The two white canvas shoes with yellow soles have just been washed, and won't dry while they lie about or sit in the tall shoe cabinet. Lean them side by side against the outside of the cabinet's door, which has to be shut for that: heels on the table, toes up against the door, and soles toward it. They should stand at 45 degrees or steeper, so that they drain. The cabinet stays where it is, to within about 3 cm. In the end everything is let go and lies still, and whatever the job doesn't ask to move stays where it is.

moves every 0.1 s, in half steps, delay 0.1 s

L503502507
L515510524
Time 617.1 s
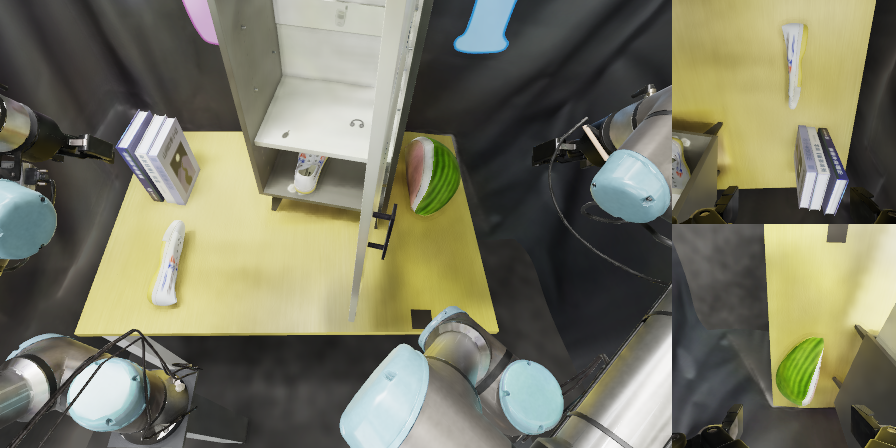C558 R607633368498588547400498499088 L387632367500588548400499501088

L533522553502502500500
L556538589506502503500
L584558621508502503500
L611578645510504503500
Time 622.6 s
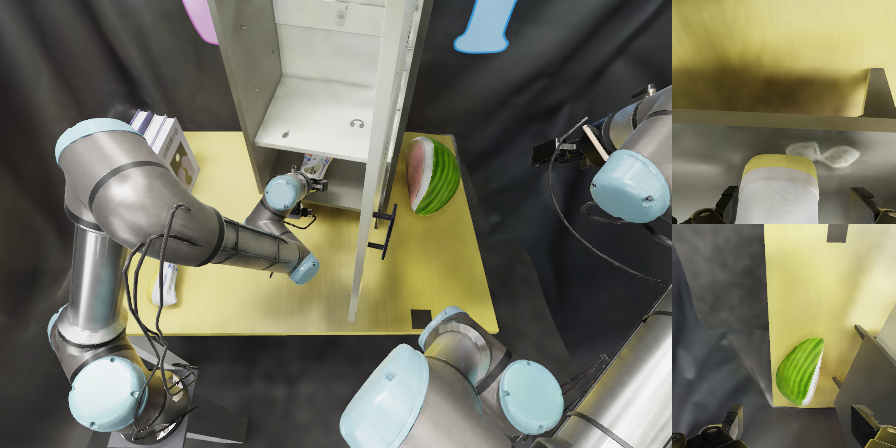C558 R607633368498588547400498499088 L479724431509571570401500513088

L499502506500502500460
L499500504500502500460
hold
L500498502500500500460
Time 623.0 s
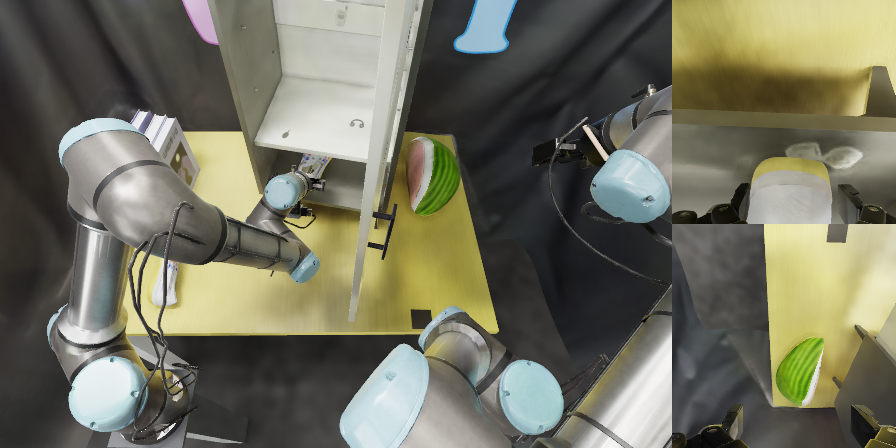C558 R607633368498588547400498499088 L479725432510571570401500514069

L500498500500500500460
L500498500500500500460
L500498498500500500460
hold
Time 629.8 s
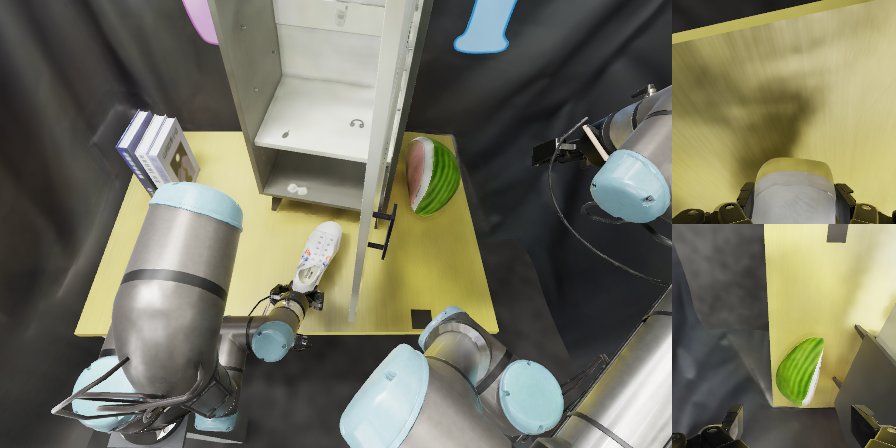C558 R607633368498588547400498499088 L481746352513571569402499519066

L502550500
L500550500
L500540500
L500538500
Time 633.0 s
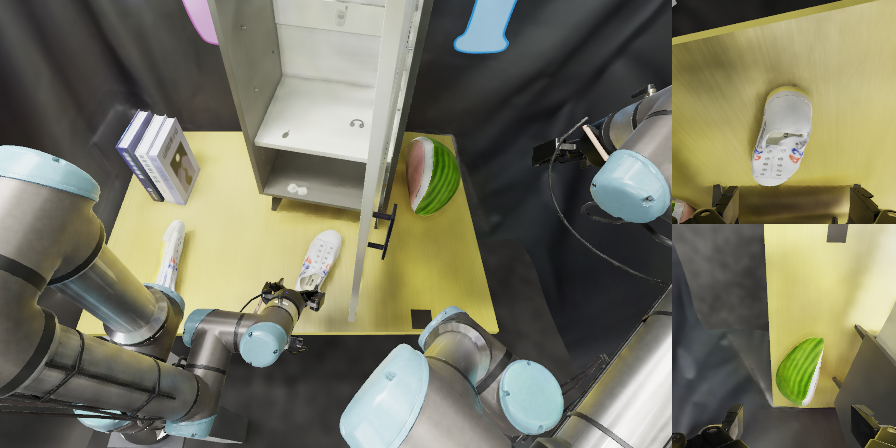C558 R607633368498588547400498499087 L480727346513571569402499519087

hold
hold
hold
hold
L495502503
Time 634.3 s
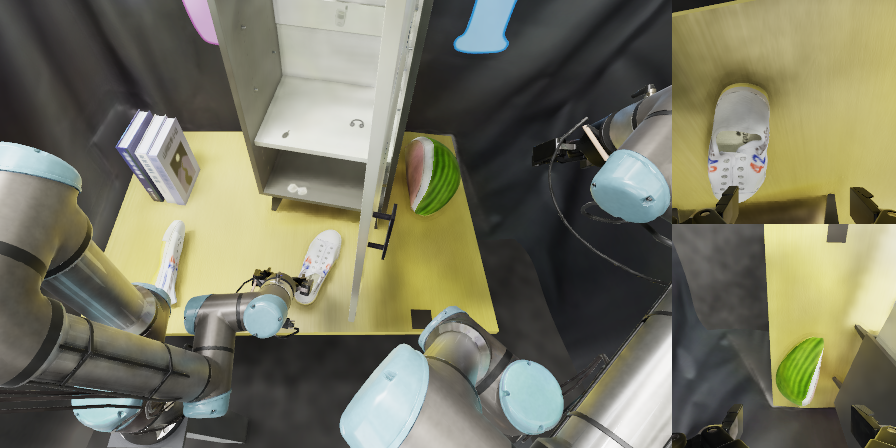C558 R607633368498588547400498499087 L468731356498578563402486513087

L318532585451484535500
L303528577445484531500
L294524568440484522500
L286518555438484513500
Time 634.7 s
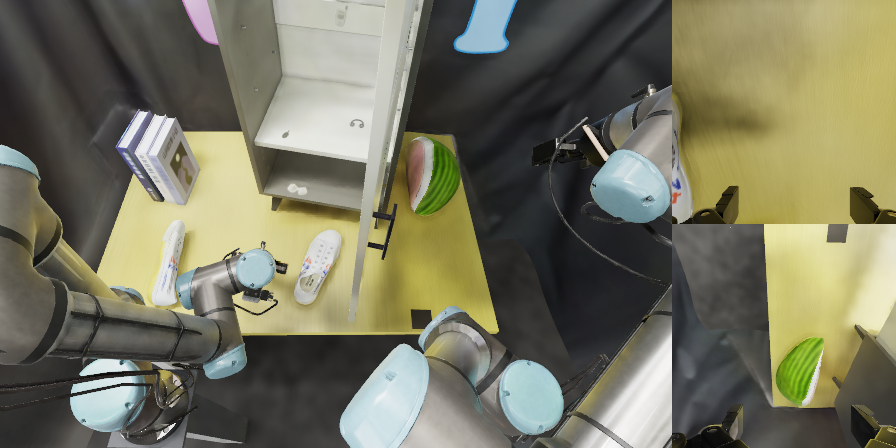C558 R607633368498588547400498499087 L447735367481587546404473511087

L284512542437486505500
L286506528440486496500
L292500517443488488500
L299494504448488481500
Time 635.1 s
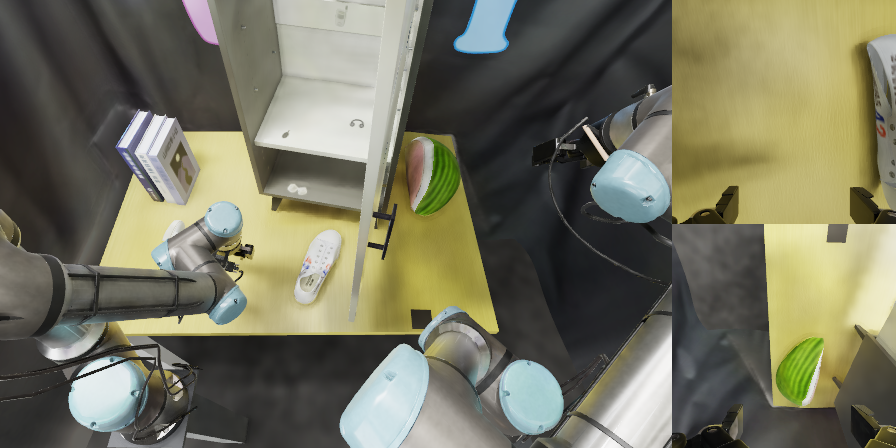C558 R607633368498588547400498499087 L421737373475595521405472512087

L311488495455490475500
L326484487462490472500
L343480484470490469500
L361480480476492470500
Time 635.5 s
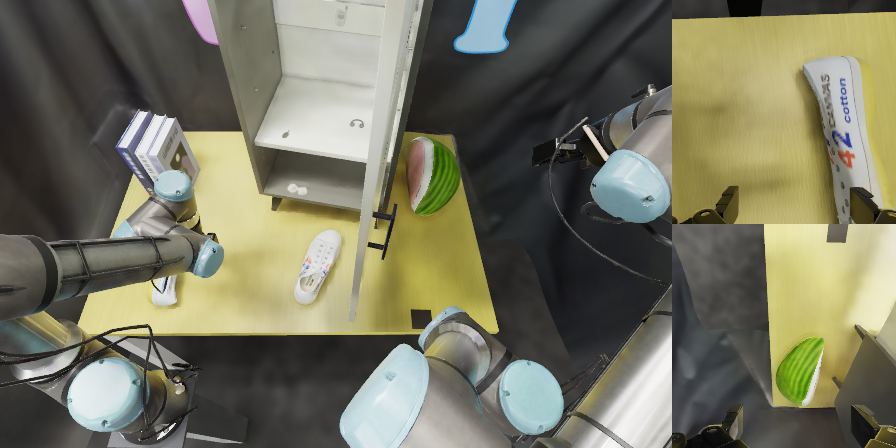C558 R607633368498588547400498499087 L398736373483599500402483512087

L382480479484492473500
L406482481489494478500
L434486485492496483500
L457490490495498489500
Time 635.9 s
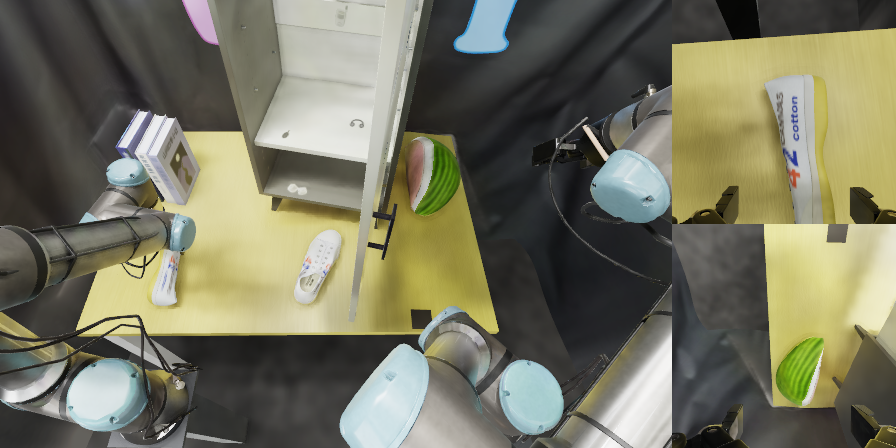C558 R607633368498588547400498499087 L383734371494600492401495509087

L477494493497498493500
L488496496
L494498497
hold
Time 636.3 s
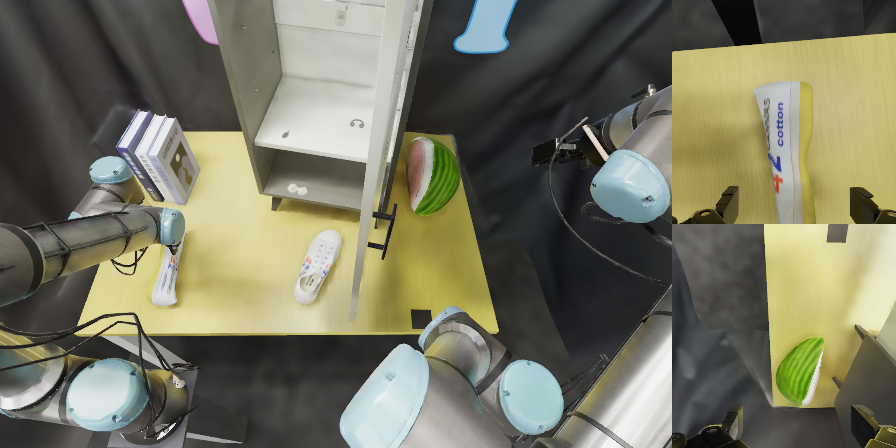C558 R607633368498588547400498499087 L379733371498600490400499509087

hold
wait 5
R487512504502494500500
R449544515505474505500
R391590525511448508500
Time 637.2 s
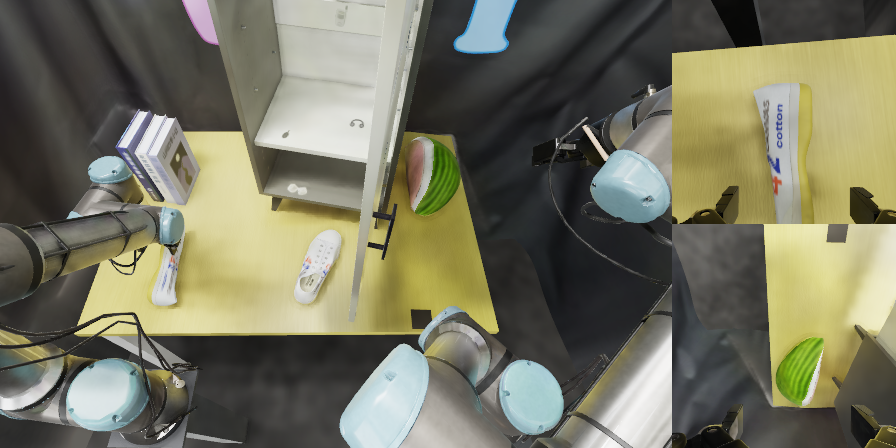C558 R606634369497588547400498499087 L379733370498599490400499508087

R326638530520418513500
R265678519530394518500
R301648510526412516500
R273658488532404517500
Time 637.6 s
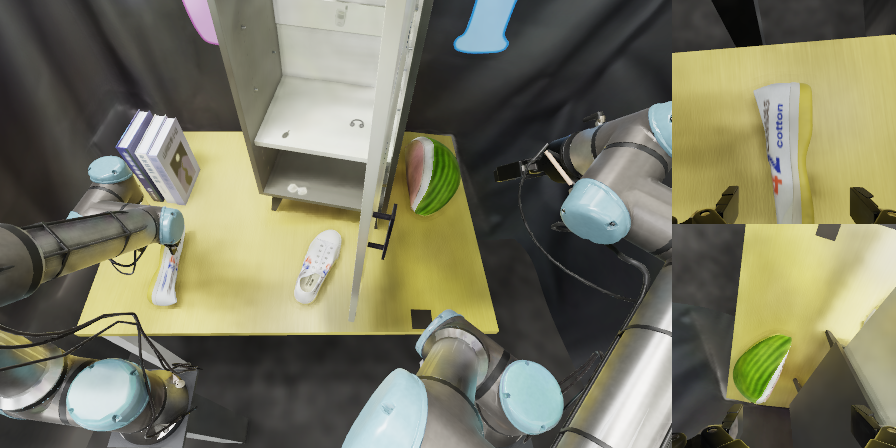C558 R589648372479584550405494470087 L379733370498599490400499508087

R333614484524432514500
R307626463532424517500
R298628445536422517500
R298624431538422519500
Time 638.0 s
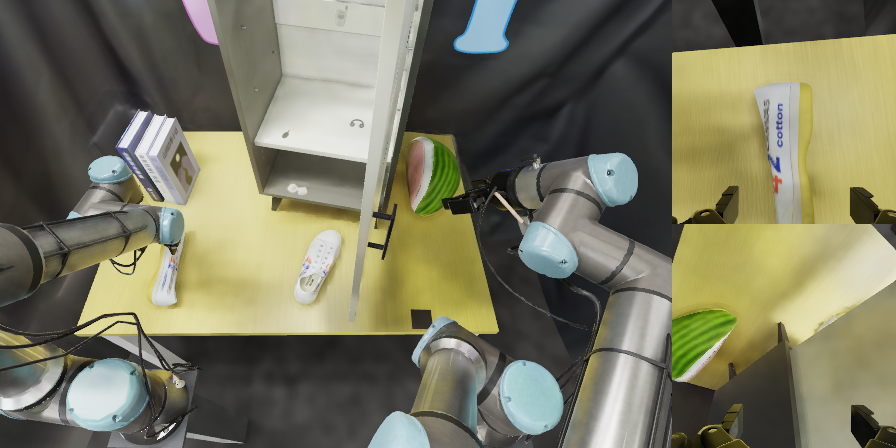C558 R565665371456576548421494439087 L379733370498599490400499508087

R330602433534436517500
R382570449525456512500
R430540468515474508500
R464522483508486503500
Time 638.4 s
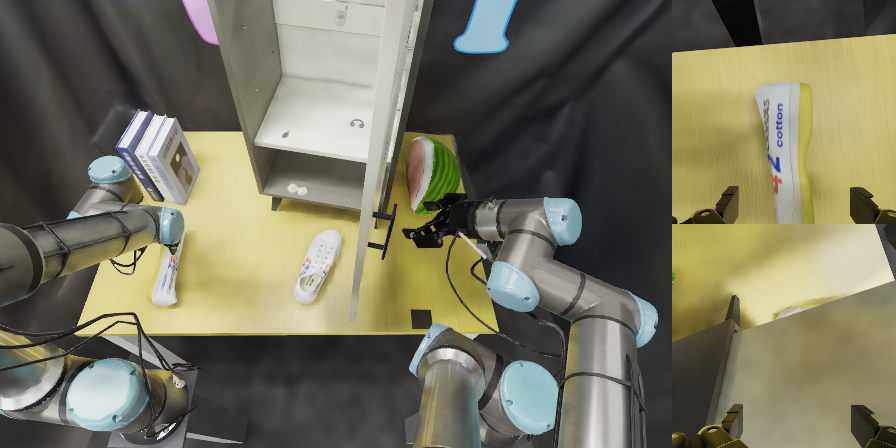C558 R544677363439566543441499419087 L379733370498599490400499508087

R483510492504494503500
R491504495
R496502497
hold
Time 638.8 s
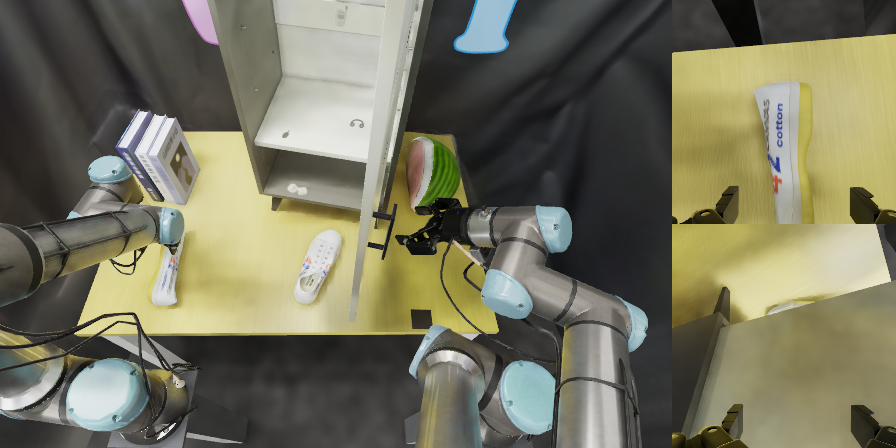C558 R541679362436564542445500417087 L379733370498599490400499508087

hold
hold
hold
R490500503498500500460
R477500505498500500460
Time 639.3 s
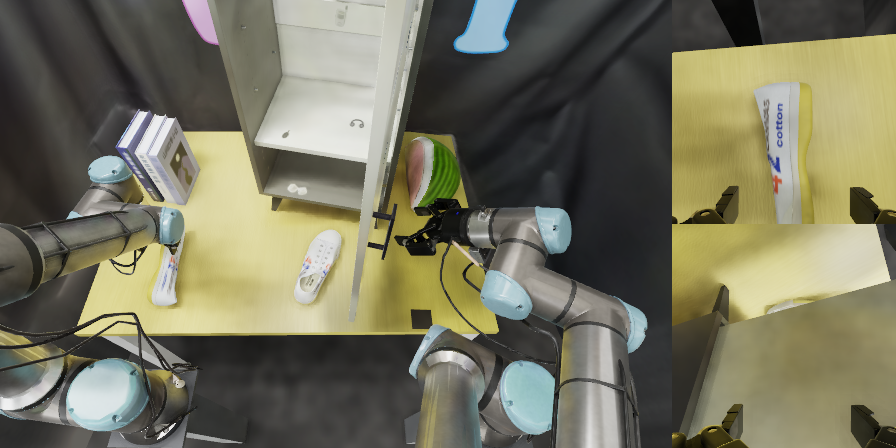C558 R541679362436564542445500416087 L379733370498599490400499508087

R466500509498500498460
R462500509
R458502510500500498460
R456500510500500500460
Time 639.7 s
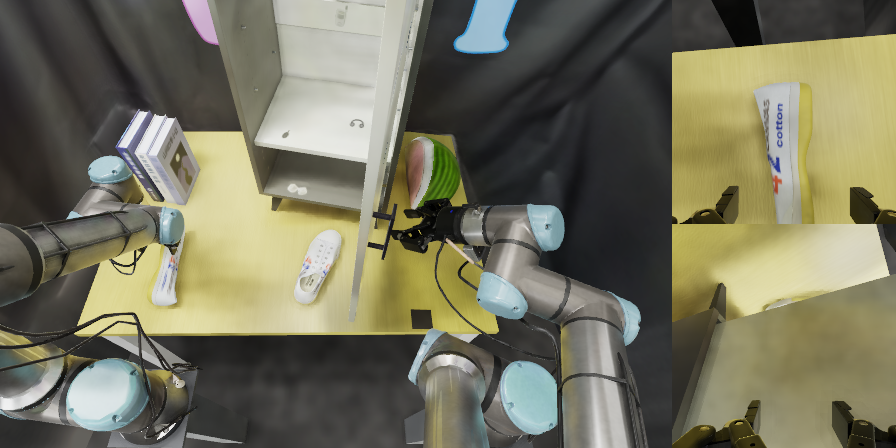C558 R538679363436564542445500416055 L379733370498599490400499508087

R454500512500500500460
R462500509500500500460
R464500509500500500460
R467502507500500500473
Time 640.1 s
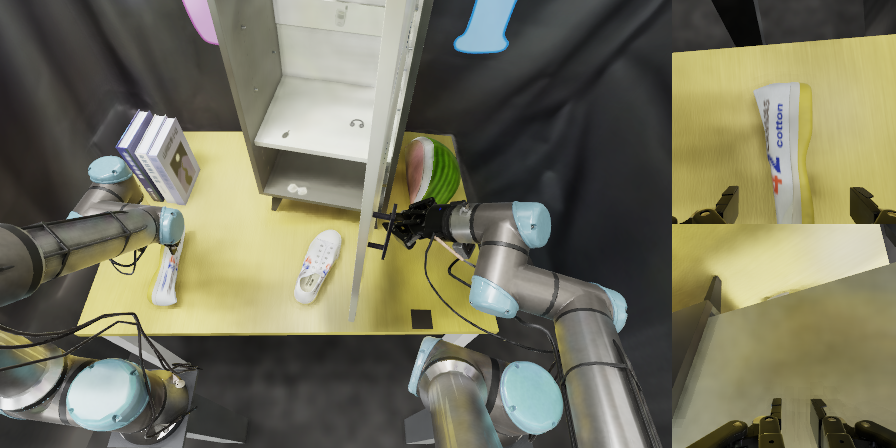C558 R532679364436564542445500416020 L379733370498599490400499508087

R467502507500502500488
R465502507500506500492
R460500509500512500500
R458500510500516500500
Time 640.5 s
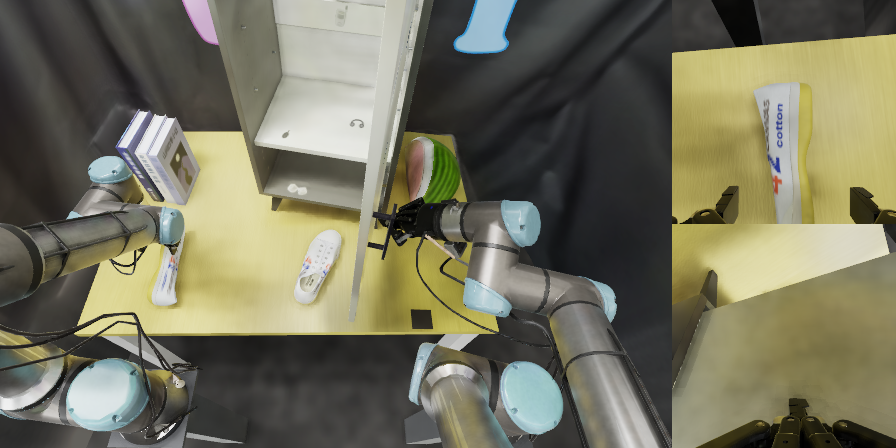C558 R528679365437564543444500417000 L379733370498599490400499508087

R456500510500520500500
R454500512500522500500
R454500514500522500500
R454500514500522500500
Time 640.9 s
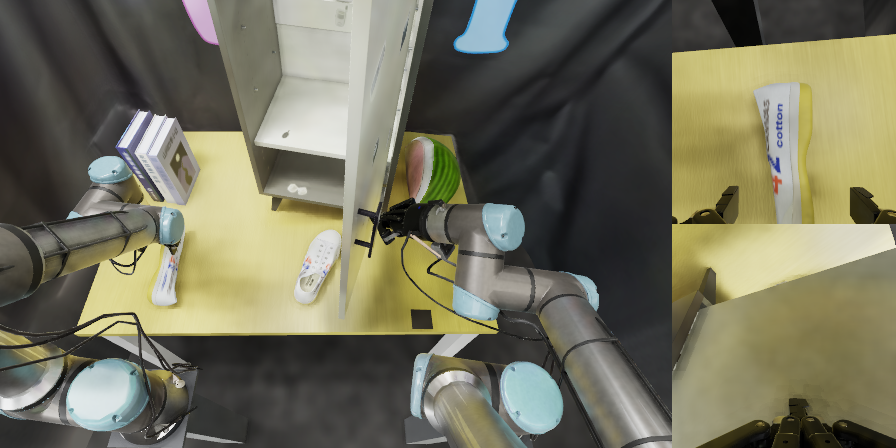C558 R523679366440565547438500421000 L379733370498599490400499508087

R453500516500522500500
R453498518502522500500
R453496520502522500500
R454496522502524500500
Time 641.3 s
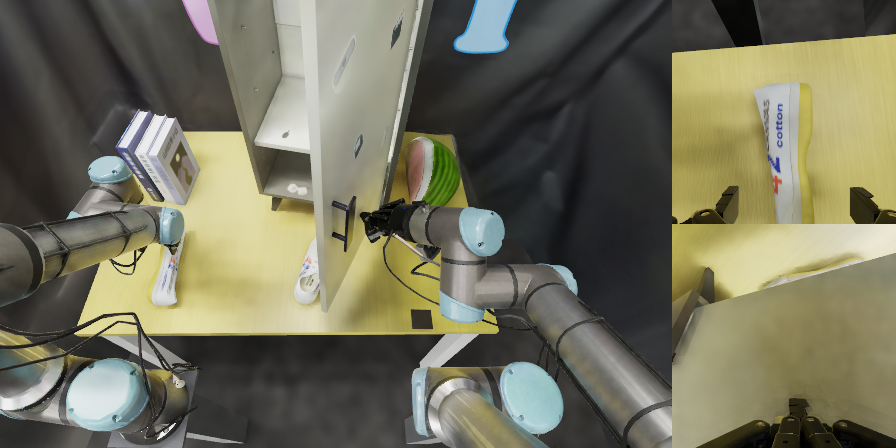C558 R518680367445565552431500427000 L379733370498599490400499508087

R454496524502524502500
R456496524502524502500
R458496526502522502500
R458498528500522500500
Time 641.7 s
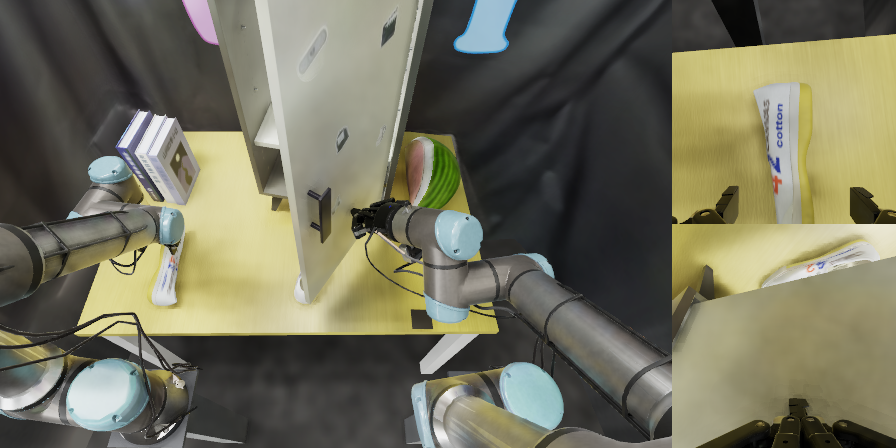C558 R513680370450565558424500434000 L379733370498599490400499508087

R460498529500522500500
R459498531500522500500
R461498533500524500500
R461498533502524500500
